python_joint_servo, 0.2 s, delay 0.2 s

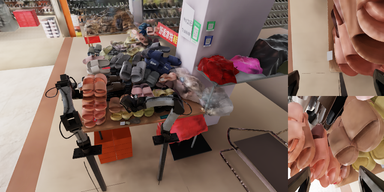R joints 75 74 63 -30 45 97, 203 -10 269, 82 33 -46, -24 -54 -81, 64. L joints 14 76 99 -83 5 12, 272 360 324, 50 3 -87, 1 -100 -3, 98. Camera -690 -4 1072, 76 -14 -64, -18 -98 0
right.servo_j([1.313, 1.289, 1.104, -0.530, 0.793, 1.701])
right.gripper.move(0.064)
left.servo_j([0.237, 1.320, 1.721, -1.455, 0.090, 0.213])
left.gripper.move(0.098)

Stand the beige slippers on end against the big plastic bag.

right.servo_j([1.395, 1.456, 0.968, -0.174, 0.991, 1.890])
right.gripper.move(0.051)
